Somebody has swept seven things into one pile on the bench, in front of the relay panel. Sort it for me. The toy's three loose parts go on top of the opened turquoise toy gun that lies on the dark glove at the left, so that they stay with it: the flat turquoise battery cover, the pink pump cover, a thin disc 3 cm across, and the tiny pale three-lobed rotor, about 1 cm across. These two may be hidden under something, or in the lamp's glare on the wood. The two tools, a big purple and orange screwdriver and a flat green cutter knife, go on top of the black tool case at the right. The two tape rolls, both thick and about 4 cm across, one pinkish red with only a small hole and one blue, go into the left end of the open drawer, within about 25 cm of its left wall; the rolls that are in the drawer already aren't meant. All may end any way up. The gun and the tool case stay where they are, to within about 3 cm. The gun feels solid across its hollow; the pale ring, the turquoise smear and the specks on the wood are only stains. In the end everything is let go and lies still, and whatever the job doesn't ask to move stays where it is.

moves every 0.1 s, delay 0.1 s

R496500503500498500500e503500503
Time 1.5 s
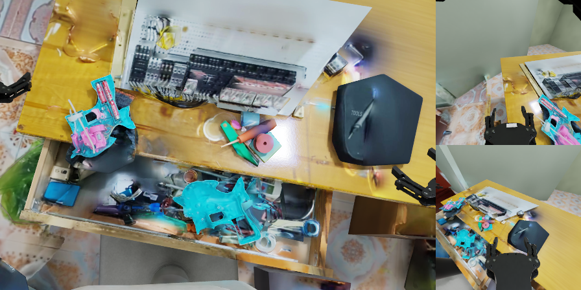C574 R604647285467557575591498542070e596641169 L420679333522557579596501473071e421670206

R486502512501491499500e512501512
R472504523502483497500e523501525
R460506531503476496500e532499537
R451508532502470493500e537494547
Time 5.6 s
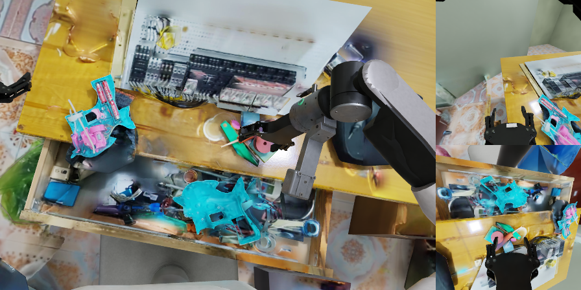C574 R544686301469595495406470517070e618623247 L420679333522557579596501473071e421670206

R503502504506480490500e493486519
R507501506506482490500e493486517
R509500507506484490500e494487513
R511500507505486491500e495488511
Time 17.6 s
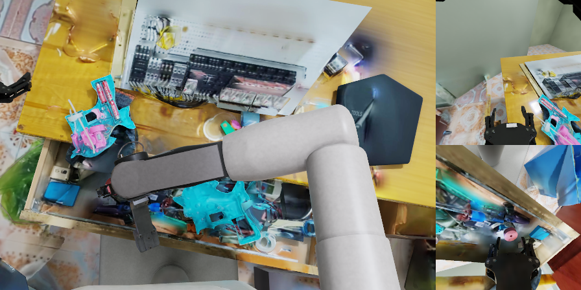C574 R468726281474596507409477466055e557624286 L420679333522557579596501473071e421670206

R520453496498502500500e531479505
R525437495e540472503
R527433494501499502500e542470500
R525441494502498502500e537473497
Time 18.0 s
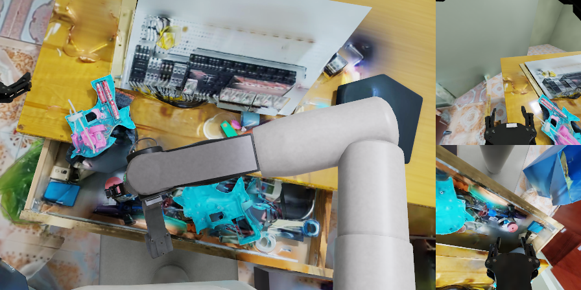C574 R477707278474597505408477468055e568617287 L420679333522557579596501473071e421670206

R518461496503499501500e524482497
R506483499e509492498
R501496499
hold
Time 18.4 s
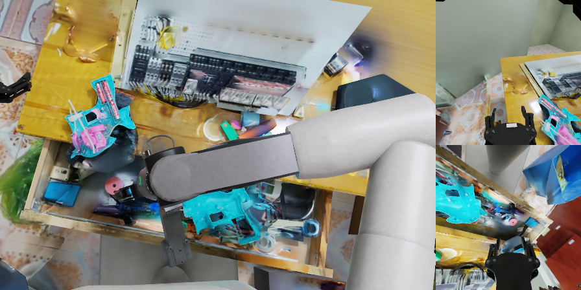C574 R482694277473596507409477466055e577610285 L420679333522557579596501473071e421670206

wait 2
R505499506499504500500e505499499
R517498524498517499500e517499495
R534497546497533499500e532499489
R554497560495546498500e545498482
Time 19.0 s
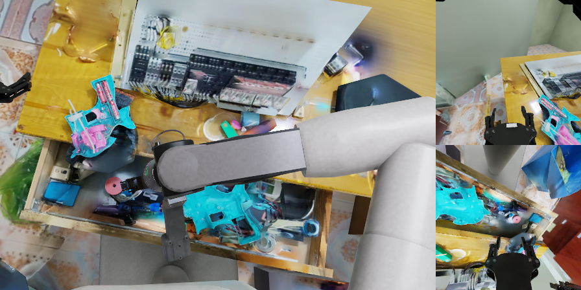C574 R487693283475596509404477483055e582610283 L420679333522557579596501473071e421670206

R574498562494554497500e551498475
R586497554493557497500e553497469
R589497539491556497500e549497465
R583496525491550497500e541497466
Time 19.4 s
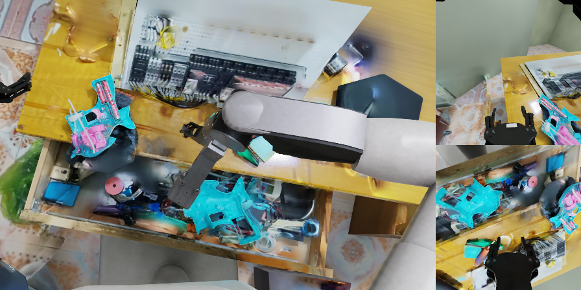C574 R519692303489598513421483558055e600609273 L420679333522557579596501473071e421670206

R566497513493538498500e531498471
R541498506496523499500e519499481
R517500502498509500500e507500492
R504501500
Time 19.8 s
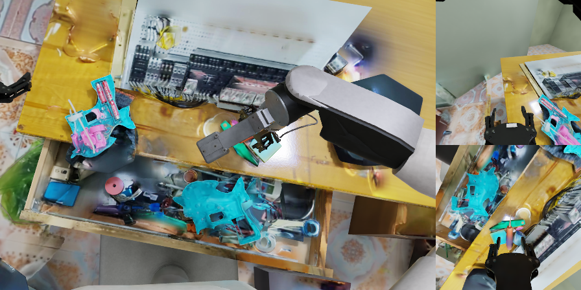C574 R541691308496600508455491589055e611608263 L420679333522557579596501473071e421670206

hold
hold
hold
R500507500500500500474
R501512501500500500474
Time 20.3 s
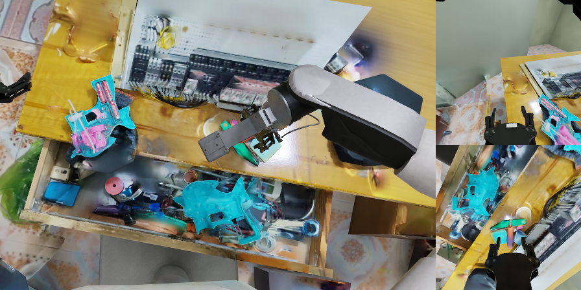C574 R542691308496600508456491589050e612608262 L420679333522557579596501473071e421670206

R501515500500500499484
R501515500e496496505
R500516500e495494506
R501513503
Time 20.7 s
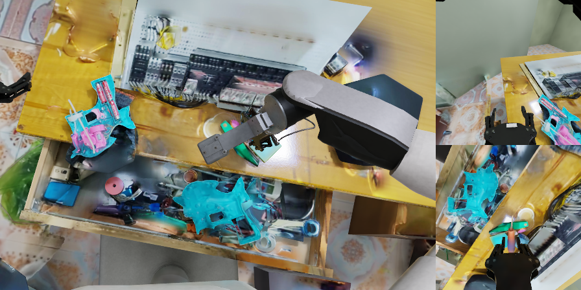C574 R542697308496600508457491590029e611609263 L420679333522557579596501473071e421670206

R500513502
R499514501
R499513500
R499510500
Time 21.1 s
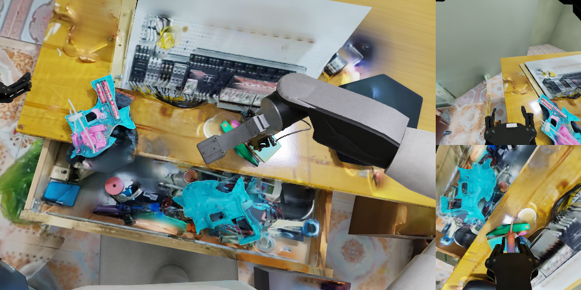C574 R542702309496600508457491590029e610609264 L420679333522557579596501473071e421670206

R500508499
R501506499e497495503
R500503500e498494503
hold
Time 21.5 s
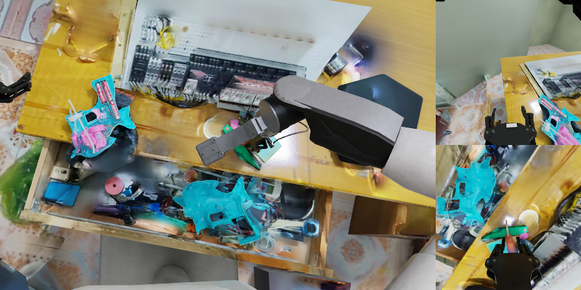C574 R542704308496600508456491590029e609609265 L420679333522557579596501473071e421670206

R500500501500500500470
R500500500500500500470
R501500500500500500471
R500500500500500500471
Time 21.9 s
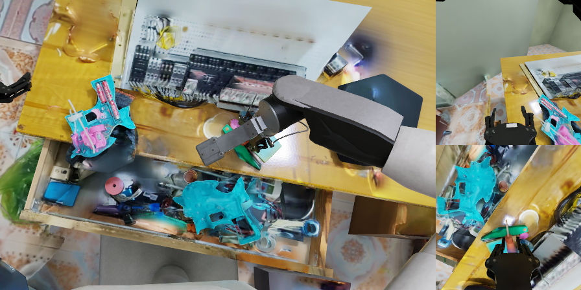C574 R542705308496600508456491590029e609609265 L420679333522557579596501473071e421670206

R500500500500500500471
R500498495
R499496489
R498497489
R498496489
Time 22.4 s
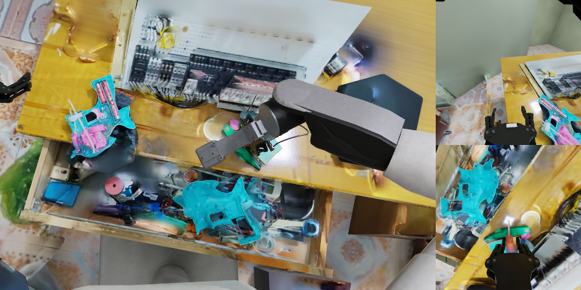C574 R541704306496600508457491590027e610609265 L420679333522557579596501473071e421670206

R499495488
R499496490
R499494491
R498492489
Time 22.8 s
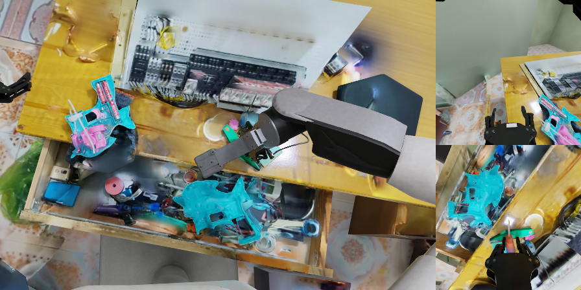C574 R541702302496600508457491590027e611608263 L420679333522557579596501473071e421670206

R498493491
R499491493e502491499
R500488493e502489498
R499490496
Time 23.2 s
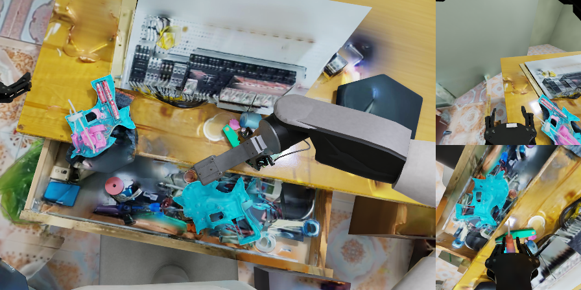C574 R540699298496600507457492590027e612606262 L420679333522557579596501473071e421670206

R499490496
R500488493
R499489495
R498489496
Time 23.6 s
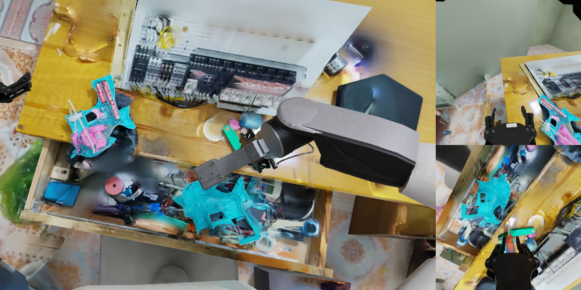C574 R540696296496600507456492590027e613604261 L420679333522557579596501473071e421670206

R499487495
R499489496
R499489496e501489498
R499487494e501487498
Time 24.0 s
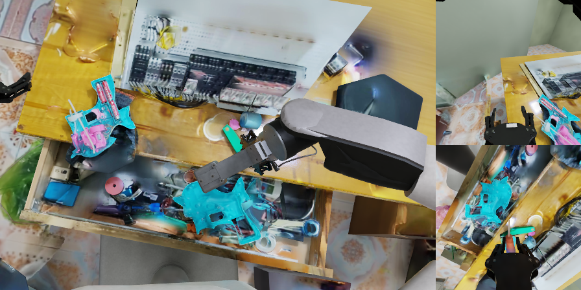C574 R540692294496600507457492590027e614602260 L420679333522557579596501473071e421670206

R500489497
R500494498
R500498499
hold
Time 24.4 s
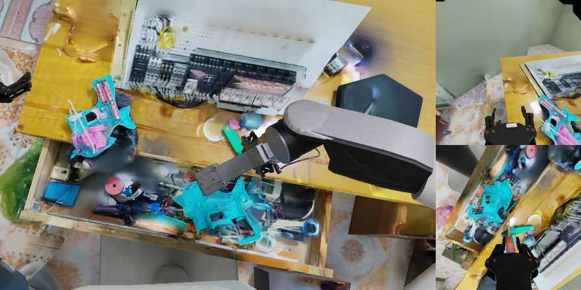C574 R540688293496600508456491590027e614599259 L420679333522557579596501473071e421670206

hold
R501500501500499500490e500499500
R507501507501496498490e501498498
R518503515503492496490e503497496
R528505522504489494490e505495493
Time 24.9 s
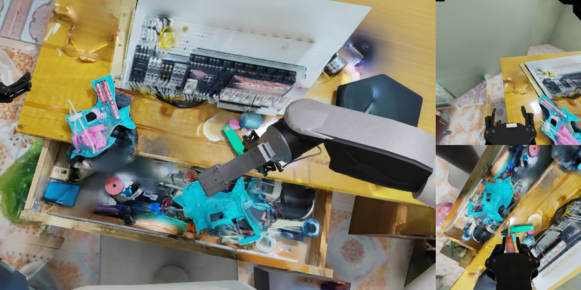C574 R542689294498600509451491587027e614598259 L420679333522557579596501473071e421670206

R538505524503486491490e505493492
R548504526503485488490e506493491
R556503526503484485490e506493490
R562501523501484483490e506494490
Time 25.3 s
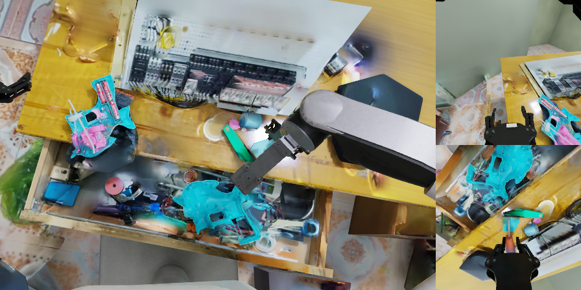C574 R559691303510599514432497573027e616596255 L420679333522557579596501473071e421670206

R564498520499486483490e506494490
R562496517499488483490e505495490
R555495513499490484490e504496492
R543495508498493488490e503497494
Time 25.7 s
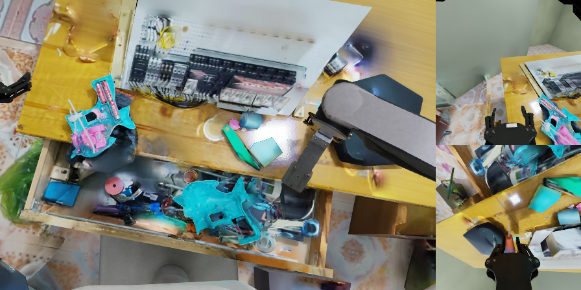C574 R585691310531594516419517556027e618594252 L420679333522557579596501473071e421670206

R526495505499496493490e502498496
R511497503500499497490e501500498
R503499501
hold
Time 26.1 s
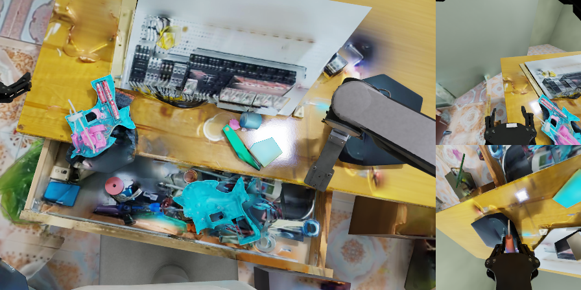C574 R594689311539591516418526552027e619593250 L420679333522557579596501473071e421670206

hold
hold
R503500504e501501499
R512501511500500503490e503501495
R522503518499501508490e507502488
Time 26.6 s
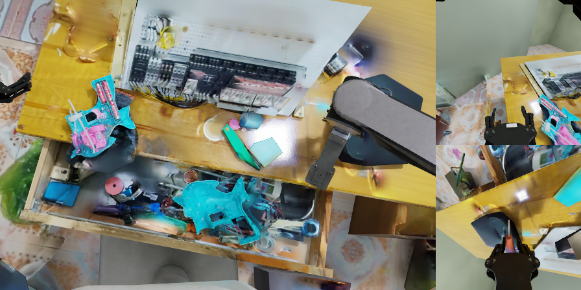C574 R595689313538591516418525551027e619594249 L420679333522557579596501473071e421670206

R533502521499503511490e509503484
R539500520500504512490e510504482
R540498515500505513490e509505481
R536497509500505513490e508505482
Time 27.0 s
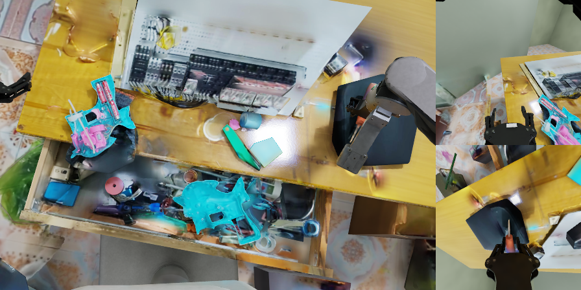C574 R608691319523596514415512552027e622595244 L420679333522557579596501473071e421670206

R529496505501504511490e506504485
R518497502501503508490e504502490
R508499501500502503490e502501496
R502499501
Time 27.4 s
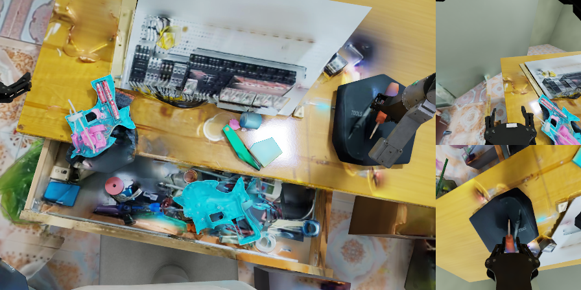C574 R618690321510598514417501556027e624596238 L420679333522557579596501473071e421670206

hold
hold
hold
R499506500
R499512500
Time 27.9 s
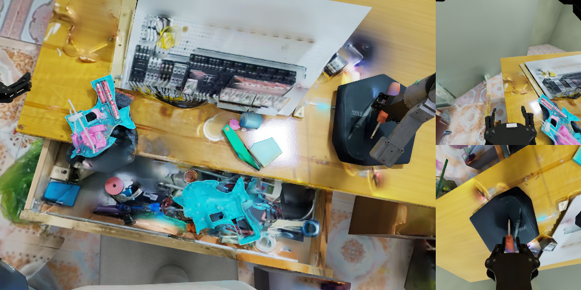C574 R618690321510598514417500556027e624597239 L420679333522557579596501473071e421670206

R500511500
R500510499e501509500
R500511500e501510500
R500513498
